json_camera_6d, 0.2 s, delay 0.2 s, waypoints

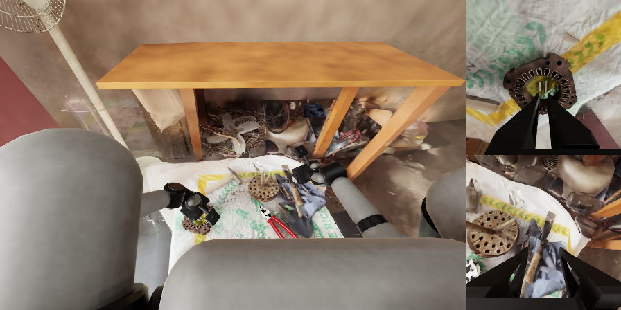R 293 77 791, -12 11 99, 91 -39 15, 55. L -143 253 747, 2 69 72, -58 59 -56, 13. Base. Camera 761, 0 -70 -72
{"right": {"position": [0.293, 0.077, 0.791], "rotation": [-0.402, -0.914, 0.049, 0.908, -0.390, 0.155], "gripper": 0.055}, "left": {"position": [-0.143, 0.253, 0.747], "rotation": [0.814, 0.411, -0.411, -0.581, 0.594, -0.556], "gripper": 0.013}, "base": [0.000, 0.000, 0.000]}

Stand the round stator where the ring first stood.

{"right": {"position": [0.256, 0.106, 0.769], "rotation": [-0.615, -0.785, 0.077, 0.736, -0.536, 0.414], "gripper": 0.057}, "left": {"position": [-0.182, 0.194, 0.719], "rotation": [0.821, 0.415, -0.393, -0.572, 0.583, -0.578], "gripper": 0.013}, "base": [0.000, 0.000, 0.000]}
